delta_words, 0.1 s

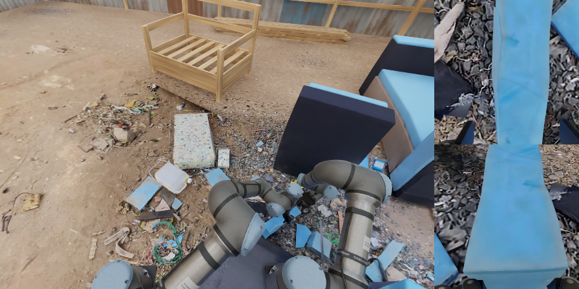R 545 1267 571, -65 70 -30, -52 -11 85, 59. L 409 1168 494, 1 100 0, 53 -1 -85, 88. Camera 1326, 2 74 67, 100 -3 0

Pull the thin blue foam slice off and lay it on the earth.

R right 0 close 40 L right 5 down 12 near 12 cw 1
